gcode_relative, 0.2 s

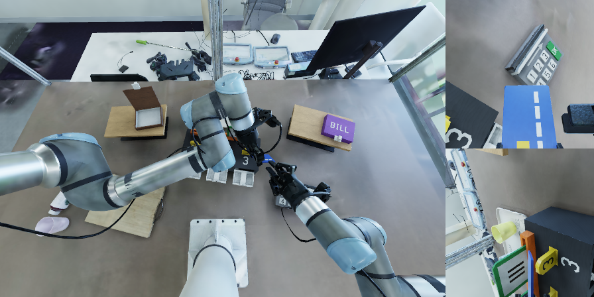R 323 -213 260, 78 30 -55, -62 22 -75, 26. L 357 -165 240, -44 -36 -82, -78 -30 55, 54. Camera 192 -36 802, 35 0 -94, -1 -100 -1

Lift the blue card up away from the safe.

T1 G91 G1 X9.2 Y3.5 Z-6.9 A0.0 B0.0 C0.0 S26.0
T2 G91 G1 X0.0 Y0.0 Z0.0 A0.0 B0.0 C0.0 S14.5
